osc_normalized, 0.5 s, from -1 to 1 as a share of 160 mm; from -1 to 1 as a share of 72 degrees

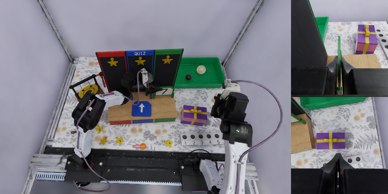R 228 -332 302, 81 -9 -58, -11 -99 0, 0. L 391 -90 191, 10 -99 0, -99 -10 -7, 5. Camera -148 -20 999, 51 1 -86, 4 -100 1

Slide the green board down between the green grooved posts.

[0.000, 0.000, 0.000, 0.000, 0.000, 0.000, 1.00, 0.000, -0.001, -0.045, 0.002, 0.002, 0.000, 1.00]
